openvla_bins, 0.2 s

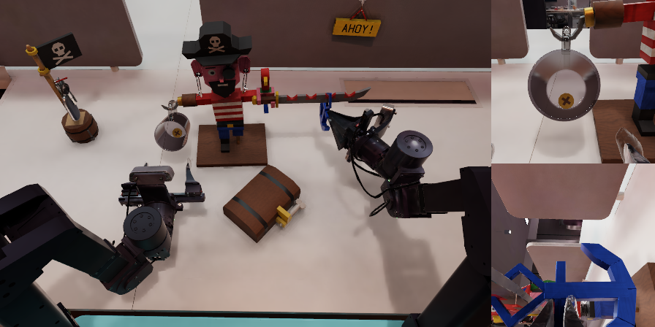R 189 -103 704, -59 -67 45, 5 52 85, 7. L -170 12 692, -2 -80 60, 100 -3 1, 86. Camera 690, -1 -54 -84

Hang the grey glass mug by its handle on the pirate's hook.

128 129 130 128 125 129 0 128 128 128 128 128 128 249
